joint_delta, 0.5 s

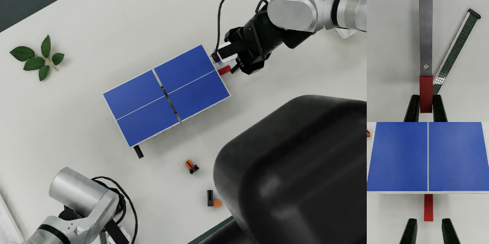R joints -54 -56 67 -69 68 -41 7, 357 -202 76, 5 52 -85, 99 -10 0, 30. L joints -52 59 -76 -98 -124 -65 25, 226 263 50, -14 11 -98, -4 99 12, 16. Camera 156 80 1167, 13 -9 -99, -56 -83 0

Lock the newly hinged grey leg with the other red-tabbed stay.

R500500500500500500500501 L487459581613530496437484
